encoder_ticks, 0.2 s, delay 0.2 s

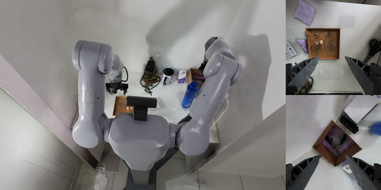R joints -140 69 90 -60 -81 -31 -48, 563 -386 176, 23 -8 -97, -62 75 -21, 64. L joints 117 96 -89 -114 -7 -40 2, 355 183 122, 0 0 -100, -5 100 0, 74. Camera -249 -34 944, 59 5 -80, 9 -100 0
452,2830,3068,1371,1122,1696,1503,64,3376,3142,1036,752,1973,1597,2067,74

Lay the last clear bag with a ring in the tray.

done
